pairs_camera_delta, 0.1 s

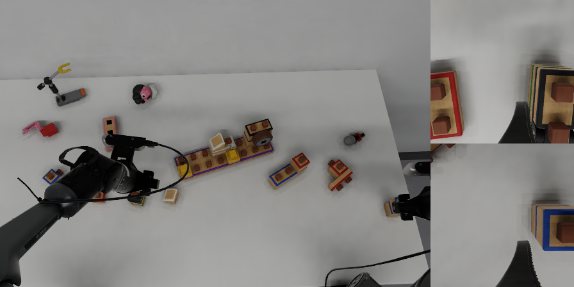R 438 140 782, -2 19 98, 100 -5 3, 59. L -187 89 811, 6 19 98, 99 14 -8, 58. Camera 853, 1 -43 -90

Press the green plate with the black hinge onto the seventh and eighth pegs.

R: position x=+0 y=+0 z=+0 rotation rx=+0.0 ry=-0.1 rz=+0.0 grip=-1 | L: position x=+1 y=+1 z=+6 rotation rx=+0.7 ry=+0.0 rz=+2.4 grip=-1
